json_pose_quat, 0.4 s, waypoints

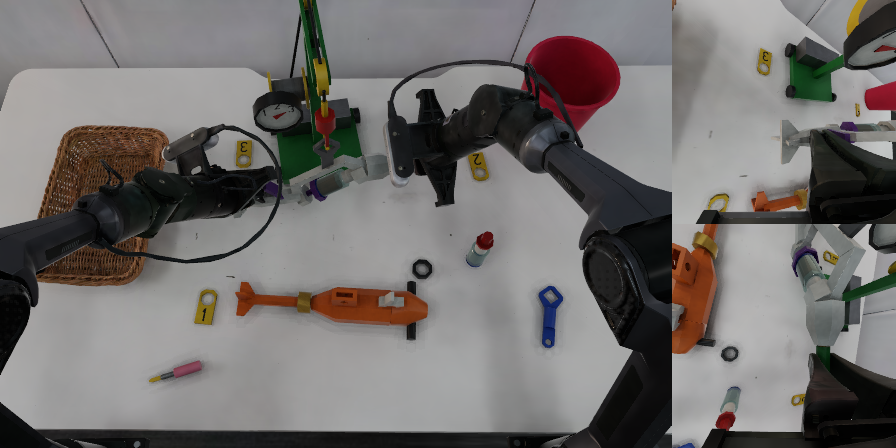R 425 -131 156, 27 36 -89, 93 14 34, 15. L 390 111 133, 48 -39 -78, 13 -86 50, 6. Camera -8 -24 853, 43 1 -90, -1 -100 -2
{"right": {"position": [0.425, -0.131, 0.156], "rotation": [0.008, -0.614, -0.755, -0.230], "gripper": 0.015}, "left": {"position": [0.390, 0.111, 0.133], "rotation": [0.237, 0.936, 0.125, 0.227], "gripper": 0.006}}

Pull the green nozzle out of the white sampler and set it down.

{"right": {"position": [0.429, -0.160, 0.155], "rotation": [0.003, -0.617, -0.754, -0.227], "gripper": 0.000}, "left": {"rotation": [0.236, 0.936, 0.126, 0.229], "gripper": 0.000}}
